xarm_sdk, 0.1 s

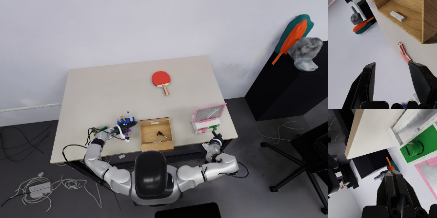R 275 -389 87, 71 -50 -50, 70 57 44, 0. L 367 120 120, 50 -83 -25, 33 45 -83, 43. Camera -134 -40 1051, 54 -2 -84, -5 -100 -1
right.set_servo_cartesian([274.8, -388.9, 87.4, 138.5, 48.6, 95.5])
right.set_gripper_position(0)
left.set_servo_cartesian([366.7, 120.4, 120.4, -107.0, 30.0, -157.3])
left.set_gripper_position(431)

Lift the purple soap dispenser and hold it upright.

right.set_servo_cartesian([275.0, -388.6, 87.6, 138.5, 48.6, 95.5])
left.set_servo_cartesian([362.8, 132.7, 108.1, -118.9, 33.1, -167.1])
left.set_gripper_position(436)
